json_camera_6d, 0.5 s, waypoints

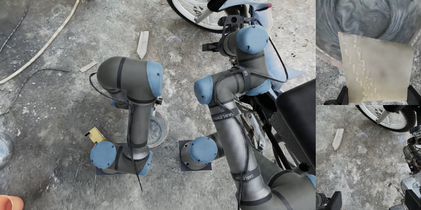R 243 -232 898, -4 -19 98, 100 -6 3, 88. L -48 -14 1437, -5 29 96, -97 -22 2, 79. Camera 1587, 1 -32 -95
{"right": {"position": [0.243, -0.232, 0.898], "rotation": [-0.051, -0.980, -0.194, 0.998, -0.058, 0.027], "gripper": 0.088}, "left": {"position": [-0.048, -0.014, 1.437], "rotation": [-0.219, 0.930, -0.296, -0.974, -0.224, 0.015], "gripper": 0.079}}

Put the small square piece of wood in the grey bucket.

{"right": {"position": [0.243, -0.232, 0.898], "rotation": [-0.051, -0.980, -0.194, 0.998, -0.057, 0.026], "gripper": 0.088}, "left": {"position": [-0.058, 0.096, 1.399], "rotation": [-0.220, 0.929, -0.297, -0.974, -0.226, 0.014], "gripper": 0.062}}
